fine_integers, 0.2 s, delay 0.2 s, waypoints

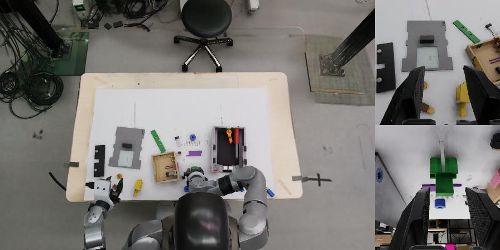R 220 -1 48, 52 4 -85, -5 100 2, 34. L 170 284 169, 80 -17 -57, -17 -98 6, 39. Camera 65 38 1115, 31 -1 -95, -1 -100 1
22011,-131,4843,-583,25947,381,3403,16963,28430,16918,26688,-1896,13807,3859

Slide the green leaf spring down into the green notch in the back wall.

22302,-401,4275,-526,26000,206,3476,16794,28842,16910,26840,-1928,13859,3929
